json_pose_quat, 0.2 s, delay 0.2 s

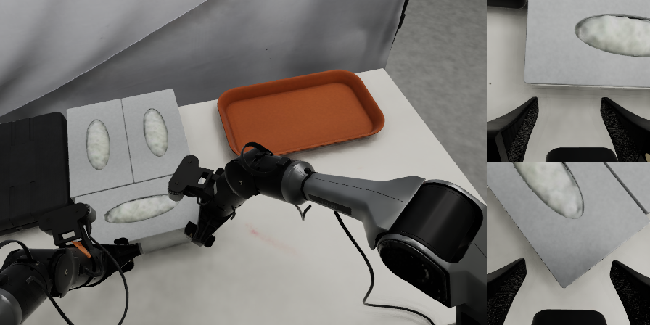R 398 -13 66, 28 34 -90, 78 -63 0, 96. L 357 177 63, 42 -11 -90, 0 -99 13, 72. Camera 29 18 733, 56 -17 -81, -28 -96 0
{"right": {"position": [0.398, -0.013, 0.066], "rotation": [0.095, -0.878, -0.422, -0.204], "gripper": 0.096}, "left": {"position": [0.357, 0.177, 0.063], "rotation": [0.061, 0.974, 0.016, 0.217], "gripper": 0.072}}

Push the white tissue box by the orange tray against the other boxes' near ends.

{"right": {"position": [0.357, -0.034, 0.109], "rotation": [0.093, -0.884, -0.418, -0.186]}, "left": {"position": [0.316, 0.200, 0.110], "rotation": [0.051, 0.977, 0.010, 0.207]}}
